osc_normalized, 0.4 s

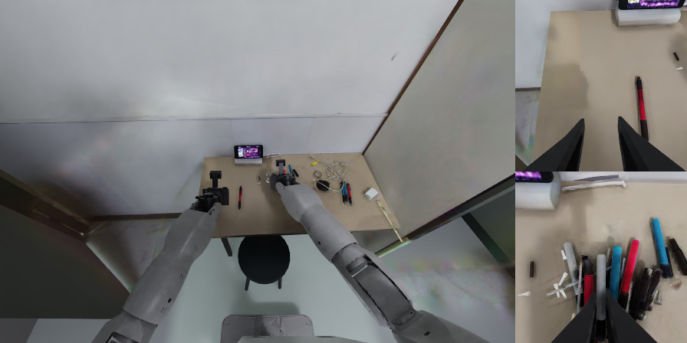R 724 -49 23, 64 6 -77, 9 -100 -1, 10. L 608 220 97, 68 -1 -74, -1 -100 0, 36. Base. Head 0 53. Camera 162 62 841, 60 -1 -80, 0 -100 1

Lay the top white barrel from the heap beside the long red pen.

[0.008, 0.012, 0.008, 0.006, -0.003, 0.012, 1.00, 0.000, 0.000, 0.000, 0.000, 0.000, 0.000, 0.17, 0.000, 0.000, 0.000, 0.000, 0.000]
